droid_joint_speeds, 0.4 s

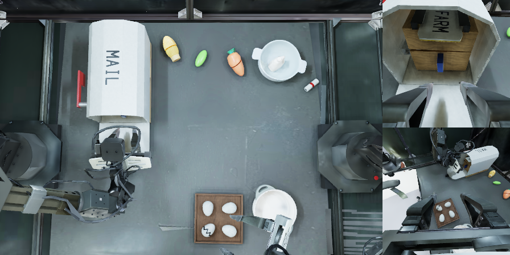R joints 47 -6 28 -68 60 101, -163 -85 244, 29 82 -50, 94 -34 -1, 61. L joints -21 17 37 54 77 -147, 67 174 74, 85 0 -52, 1 -100 2, 35. Camera -8 0 851, 11 -1 -99, 0 -100 1

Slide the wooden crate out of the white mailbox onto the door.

[0.00, 0.00, 0.00, 0.00, 0.00, 0.00, 0.00, 0.12, 0.00, 0.05, 0.11, -0.08, 0.00, 0.40]
